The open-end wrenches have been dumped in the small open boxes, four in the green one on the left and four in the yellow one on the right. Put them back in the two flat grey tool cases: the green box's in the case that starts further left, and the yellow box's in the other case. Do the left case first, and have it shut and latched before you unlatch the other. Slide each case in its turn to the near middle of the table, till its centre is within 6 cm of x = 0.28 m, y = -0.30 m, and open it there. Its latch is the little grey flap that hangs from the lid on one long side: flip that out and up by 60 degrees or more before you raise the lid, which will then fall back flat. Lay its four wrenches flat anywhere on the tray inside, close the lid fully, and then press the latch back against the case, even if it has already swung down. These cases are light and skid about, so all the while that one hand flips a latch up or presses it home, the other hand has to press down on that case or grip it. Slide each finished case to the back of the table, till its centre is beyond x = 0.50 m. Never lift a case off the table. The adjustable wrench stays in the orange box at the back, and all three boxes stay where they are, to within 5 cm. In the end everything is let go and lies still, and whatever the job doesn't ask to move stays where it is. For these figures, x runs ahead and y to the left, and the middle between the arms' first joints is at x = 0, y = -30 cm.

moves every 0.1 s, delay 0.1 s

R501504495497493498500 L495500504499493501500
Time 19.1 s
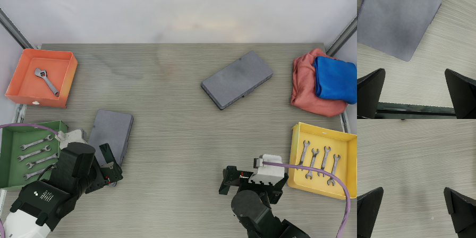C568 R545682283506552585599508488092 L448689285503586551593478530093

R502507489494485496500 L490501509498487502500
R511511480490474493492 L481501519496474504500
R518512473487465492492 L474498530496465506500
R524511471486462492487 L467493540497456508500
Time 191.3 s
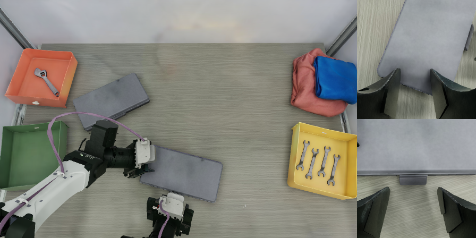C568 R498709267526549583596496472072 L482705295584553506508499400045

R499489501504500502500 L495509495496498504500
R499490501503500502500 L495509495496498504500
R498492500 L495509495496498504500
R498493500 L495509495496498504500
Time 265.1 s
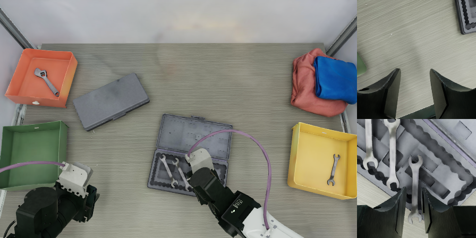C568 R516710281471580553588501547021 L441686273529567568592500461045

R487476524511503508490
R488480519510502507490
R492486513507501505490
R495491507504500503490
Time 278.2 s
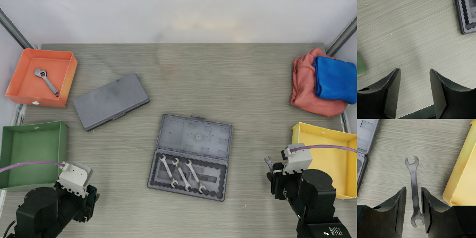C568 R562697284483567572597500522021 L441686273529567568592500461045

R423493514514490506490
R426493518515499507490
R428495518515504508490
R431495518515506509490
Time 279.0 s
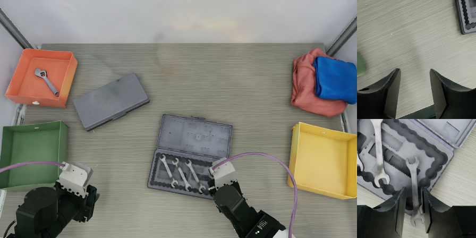C568 R530711278477570567592494538021 L441686273529567568592500461045

R477468525513503513490
R478468524512503512490
R479469523512503512490
R479469523512502512490
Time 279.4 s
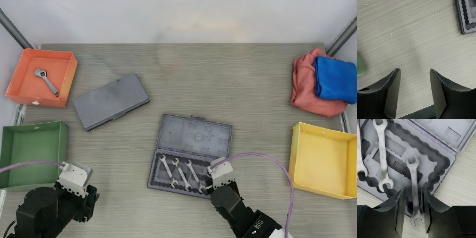C568 R529711279477569569593495537021 L441686273529567568592500461045

R480471521511502511490
R484477516509501509490
R488483512507500507490
R492490507505500505490
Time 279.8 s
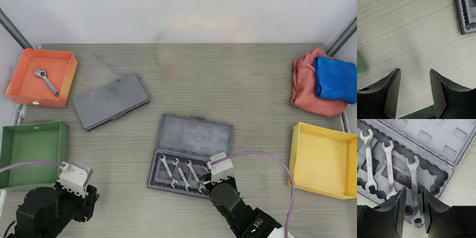C568 R525705284474562574594499535021 L441686273529567568592500461045

R495494503503500503490
R498498501
hold
R501502499
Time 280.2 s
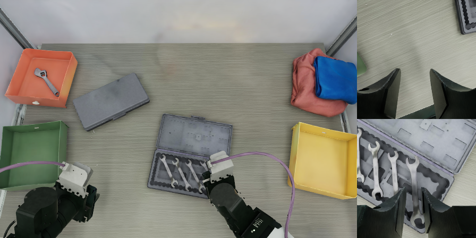C568 R524703285472558576594500534021 L441686273529567568592500461045

R501502498
R501503498
R502503498
R502503498
R502502498
R502503498
R502503498
R502508497496499496490
R502513496494499494490
R501520496493499493490
R498524497493498493490
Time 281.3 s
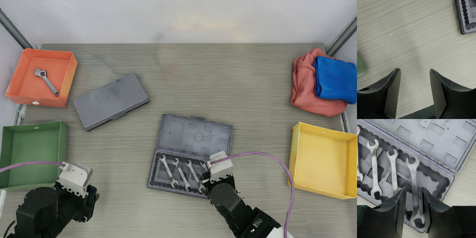C568 R524706284474562574594498535021 L441686273529567568592500461045

R497519498495498495490
R497513500497499497490
R495504502
R495502502
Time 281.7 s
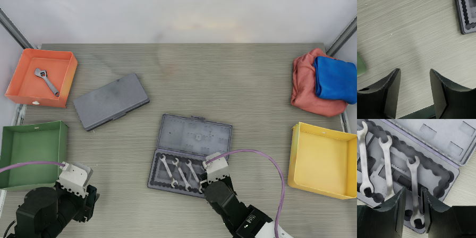C568 R525711283477566571594495535021 L441686273529567568592500461045

R495501501
R495501501
R496501501
R496500501
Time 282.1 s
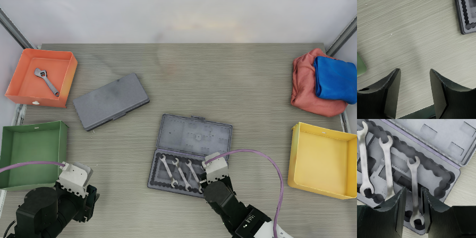C568 R524711284477566571594495535021 L441686273529567568592500461045

R498500500
hold
hold
hold
R499500499500499500514
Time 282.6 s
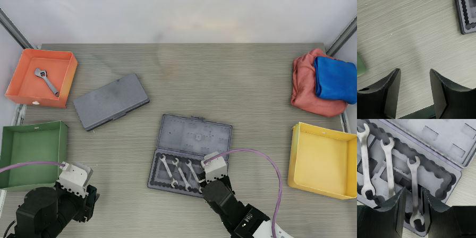C568 R524711284477566571594495535021 L441686273529567568592500461045

R499500499500499500510
R499500499500499500509
hold
hold
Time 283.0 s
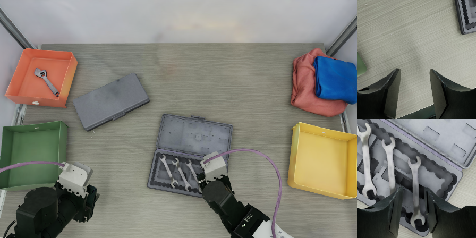C568 R524711284476566571593496536031 L441686273529567568592500461045

hold
R500494500502500502500 L507498504502506499500
R500487500503500504500 L514497508503513498500
R501475502506500508500 L525497517504525497500
R503463504510501511500 L534496524506534496500
R503470528503512507508 L540495530506541495500
R504486551494523501508 L544489534509545493500
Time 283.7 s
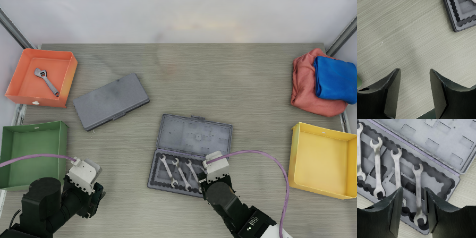C568 R521702285470558576593502536032 L448691276544570557581496441045

R501501575486531495516 L546484537511547491500
R501505586484536493510 L546483536512548489500
R505507581484535493515 L544484533511546489500
R506501578486535493509 L542484530510544489500
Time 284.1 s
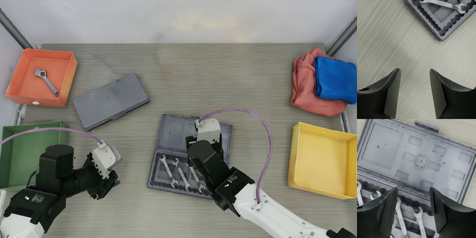C568 R515701313491568573600503509050 L459691287567566534550492414045

R508500562489528495510 L533486523507534491500
R511502546492522495500 L525490514504526493500
R519506517493515494500 L516492500501516494500
R520506503494510494500 L510492493500511495500
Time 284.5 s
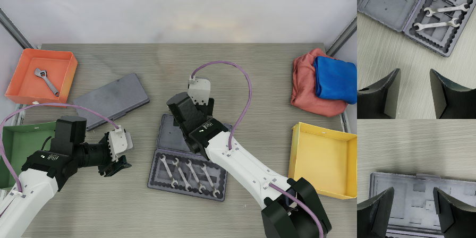C568 R511699333505572569599504489059 L466690297577561519527497404045

R520504497496507495500 L507493490499507495500
R519503498498506496500 L506493491498505496500
R517501501499506496500 L505493493498504496500
R516501502500506497500 L505493493498504496500
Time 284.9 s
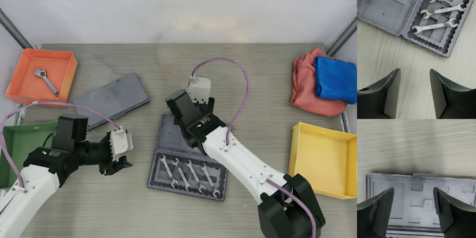C568 R512700332508574567599501487059 L467690296578560517524497403045

R515500503500505497500 L505494494499503497500
R511500503500504498500 L504496496499502497500
R506499502 L502498497
R501499500 L501498499
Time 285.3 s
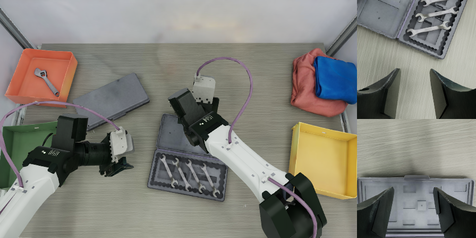C568 R517700332513574566598498482059 L468688294580558514521494402045

R497499500
R497500500
R497501500
R497501499
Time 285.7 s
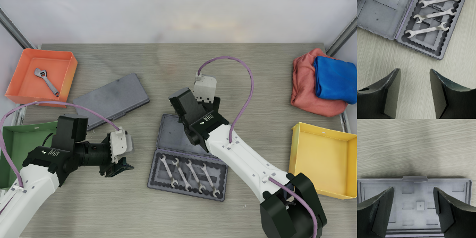C568 R517700333514574566598499481059 L468688294581557513520494402045

R498502499
R498502499
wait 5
R499504504501499501506
R499508507501499501506
R498517511501499501513
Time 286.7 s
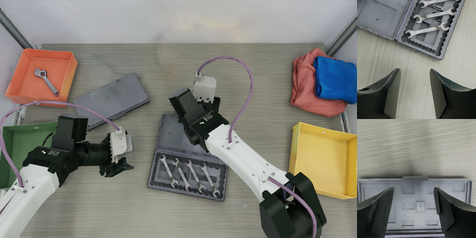C568 R517700333514574566598499481064 L468688294581557513520494402045

R498525513501499501509
R499527510501499501506
R501525508
R502519503500499500500
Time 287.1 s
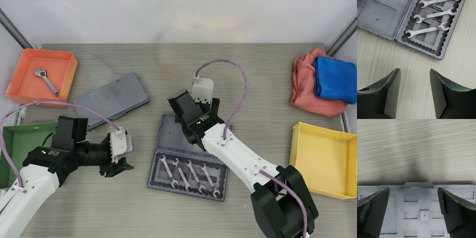C568 R516708336514574566598499481073 L468688294581557513520494402045

R503516500
R503513499
R504510498
R504509498
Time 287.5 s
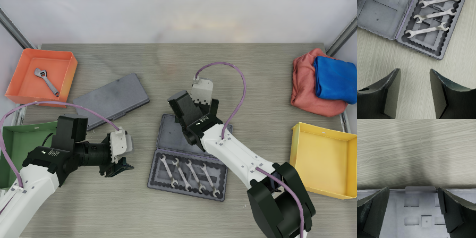C568 R515710336513573567598500481073 L468688294581557513520494402045

R504508498
R505508498499498499495
R505509497498498499495
R504507497498498499495
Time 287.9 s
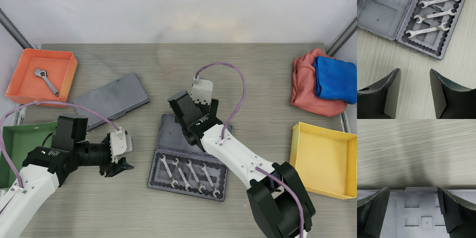C568 R516711336514573566598499481069 L468688294581557514520494402045

R502503499499499500495
R499500500500499501495
R498500500500499501495
R499500499500500501495
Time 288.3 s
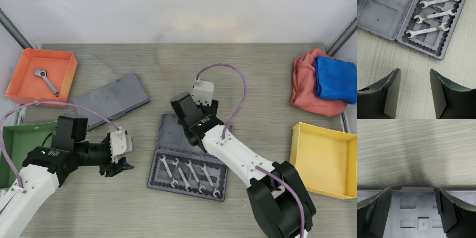C568 R517712336513574566598499482064 L468688294581557514520494402045

R499498500500500500495
R500498500500500500495
R500498500500500500495
R500498500500500500495
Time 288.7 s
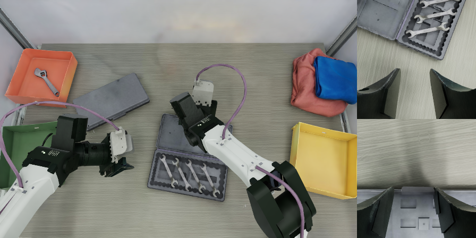C568 R517712336513574566598499482057 L468688294581557514521495402045

R500498500500500500495
R500499500500500500495
R500498500500500500495
R499498500500500500495
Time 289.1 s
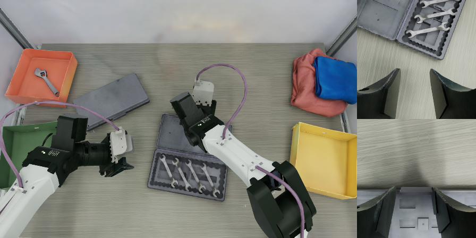C568 R517712336513574566598499482051 L468688294581557514521495402045

R499499500500500500495
R499498500500500500495
R499499500500500500495
R499498500500500500495
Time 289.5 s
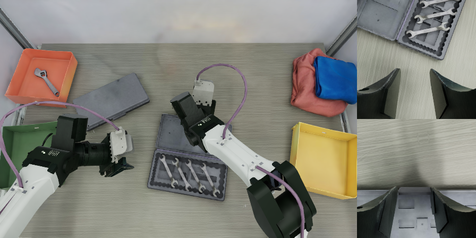C568 R517712336513574566598499482048 L468688294581557514521495402045

R499499500500500500495
R500493498500500500508
R501487497500500499500
R502470492501501498500
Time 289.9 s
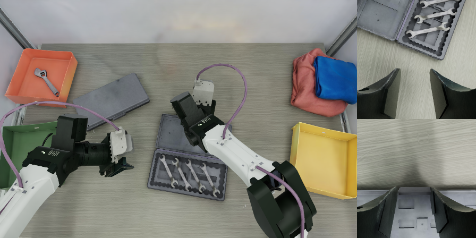C568 R517712336513574566598499482048 L468688294581557514521495402045

R502454488
R502433477504502498500
R499415468507501498500
R494412454509501498500
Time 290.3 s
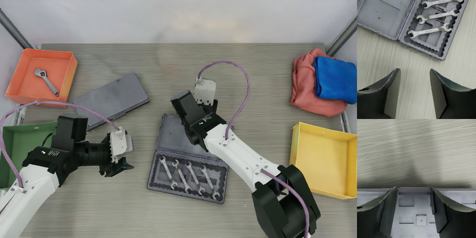C568 R517702332514574565598498481048 L468688294581557514521495402045

R493419444509502498500
R492439434509503499500
R496457428509505499500
R499477423509507499500
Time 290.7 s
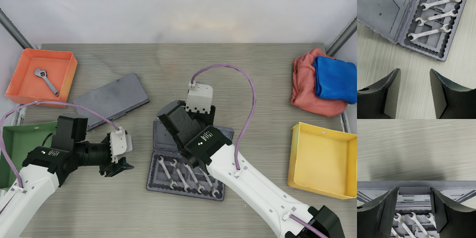C568 R511681314512569571599499484048 L468688294581557514521495402045

R497489420509507500500
R496505424510507501500
R496517430510507502500
R498531439511507502500
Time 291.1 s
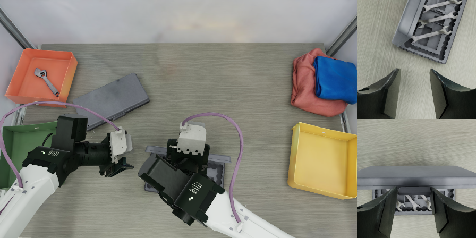C568 R506682288512566574599498485048 L468688294581557514521495402045

R498541446511506502500
R500546458510505502500
R501549468509504501500
R503542482508504499500
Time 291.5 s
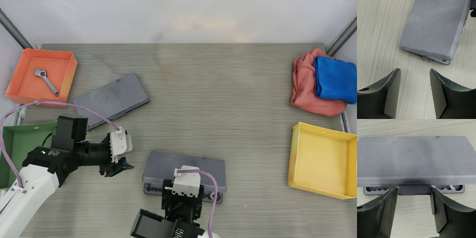C568 R504696271512562577599500484048 L468688294581557514521495402045

R505535490507503497500
R507520498506503498500 L509503501501499500500
R507508503506502498500 L517506503502497500500
R507502505506502498514 L536515496502497500500
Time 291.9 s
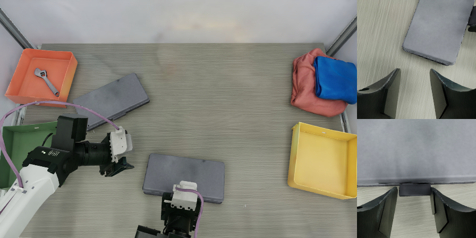C568 R503704267513562578599500483048 L470688295581557515522496402045

R508501505506502497514 L551525487
R508500502506502497511 L547529481498499500500
R509500499505502497500 L537526484498499501500
R507500496504501497500 L518519495
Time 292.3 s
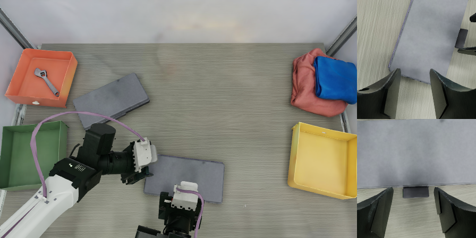C568 R503704268514560579598501482061 L485693288581557512517496402045

R506500494503500496500 L505517500498497501500
R507501495503500495500 L500516499498497501500
R508501497502500495500 L498516497497499502500
R508501499502501495500 L498520497498499502500
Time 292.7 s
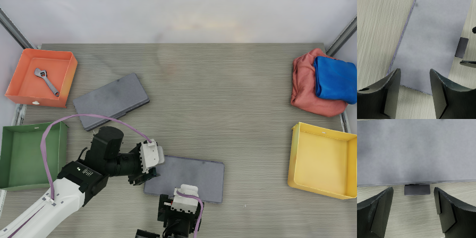C568 R502704266513559579598502482061 L486693290581556515520497402045

R508500500502501495500 L499522498
R507500500502500495500 L499530497
R506500500502500496500 L500534498
R504499500502500497500 L499532497
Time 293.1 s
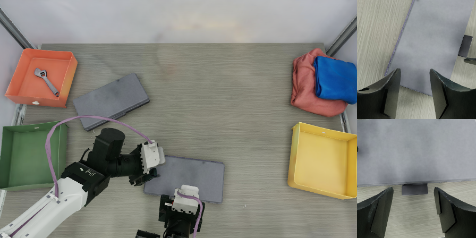C568 R504704266515559579598501481061 L486699289581557515521496402045

R503499500502500498500 L498528497
R502500500 L498521497
L498517498
L497517498
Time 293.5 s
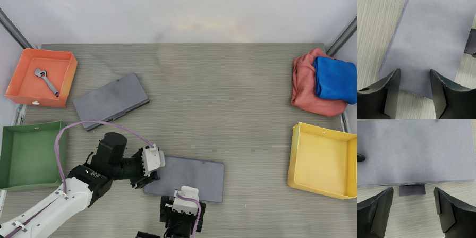C568 R504704266516557580598499481061 L486705289581557515521496402045

L497516497
L497514496
L497514494497501502500
L496514494497501502500
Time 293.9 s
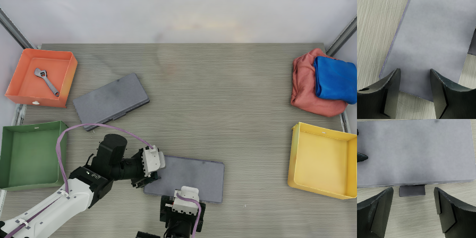C568 R504704266516557581598499481061 L486705289581556516521498402045

L496514493496501502500
L496514493496501502500
L496514493496501502500
L496513492496501502500
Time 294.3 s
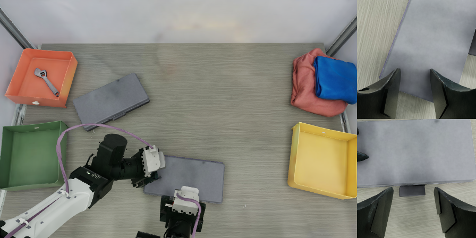C568 R504704266516557581598499481061 L487705290582555516521498402045

L495513492496500503500
L495513491495500503500
L494513491495500503500
L494513491495500503500
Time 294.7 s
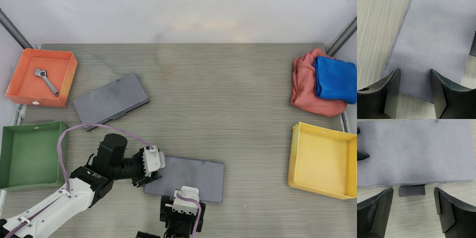C568 R504704266516557581598499481061 L487705290582555516520499402045

L494513491495499503500
L494513491494499503500
R499501500500499500494 L494512491494499503500
R498501500501499500494 L494512491494499504500
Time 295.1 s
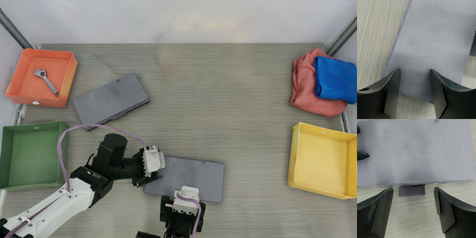C568 R505704266516557580598499481060 L487705290583554516519499402045

R496502500501498500481 L494512491494499504500
R494503499502497500485 L494512491494499504500
R494504499502496500475 L494512491494499504500
R495504499503495499485 L494512491494499504500
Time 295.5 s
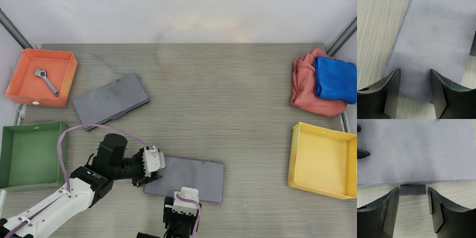C568 R504705266514557581598500483038 L487705290583554516519499402045

R495502500503496499484 L494512491494499504500
R495500501503497499494 L494512491494499504500
R495502502502498500495 L494512491494499504500
R496506502 L494512491494499504500
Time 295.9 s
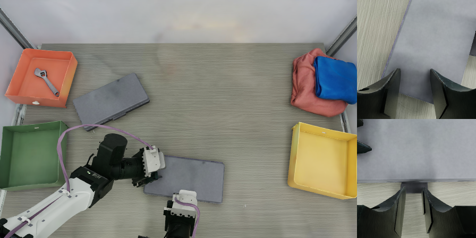C568 R503706265512556582599500485023 L487705290583554516519499402045

R496514502 L494512491494499504500
R496521502502499500500 L494512491494499504500
R497525502 L494512491494499504500
R498526502502498500500 L494512491494499504500
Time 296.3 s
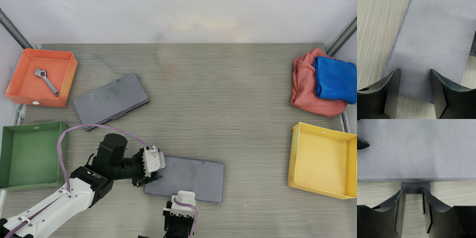C568 R503712265512555582599499486022 L487705290583554516519499402045

R499518508 L494512491494499504500
R499510513501499500500 L494512491494499504500
R498501515 L494512491494499504500
R500501514 L494512491494499504500
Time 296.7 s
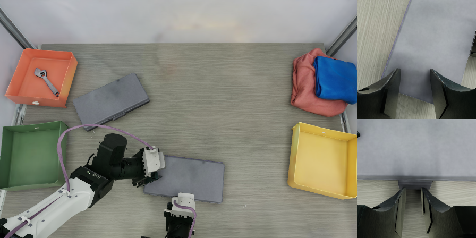C568 R503716266511554584599499488022 L487705290583554516519499402045

R501501511 L494512491494499504500
R502501508 L494512491494499504500
R502501507 L494512491494499504500
R502501507 L494512491494499504500
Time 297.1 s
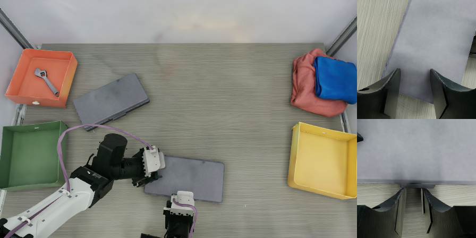C568 R502716267510553584599499489022 L487705290583554516519500402045

R503501503498502500500 L494512491494499503500
R504501499498503500500 L494511492495499503500
R503501494498502500506 L494511492495499503500
R501500489498502500506 L494512491495499504500
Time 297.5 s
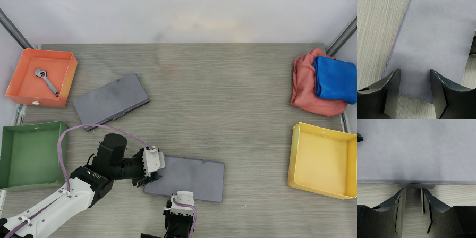C568 R503716267511553584599499488023 L487705290583554516519500402045

R500499491498501499525 L494512491494499504500
R498499492498500499521 L494512491494499504500
R496499495498500500535 L494512491494499504500
R494498497498500501521 L494511492495499503500
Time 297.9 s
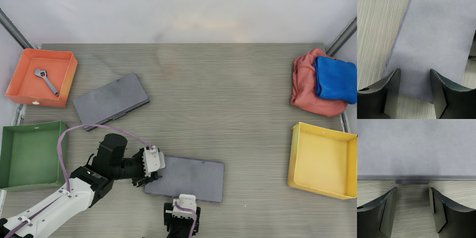C568 R504716265512553584599498487053 L487705290583554516519500402045

R494498497498500501533 L494511492495499503500
R493498497497500501519 L494511492495499503500
R493498498497500501520 L494512491494499504500
R493498498497500501508 L494512491494499504500
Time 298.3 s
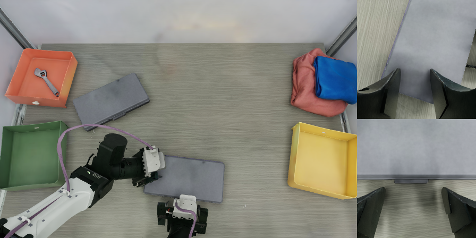C568 R505716265513552584599497487087 L487705290583554516519500402045

R492498498497500502506 L494512491494499504500
R492498498497500502500 L494511492495499503500
R493499498498500502500 L494511492495499503500
R496500498 L494512492495499503500
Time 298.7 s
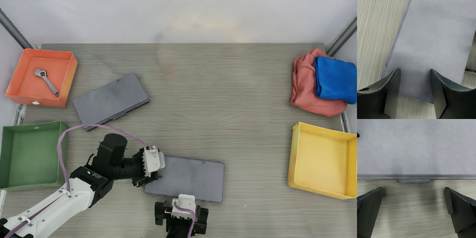C568 R503715265512554584599499487092 L487705290583554516519500402045

L494512491494499504500
L494512491494499504500
L494512491494499504500
L494512492495499503500
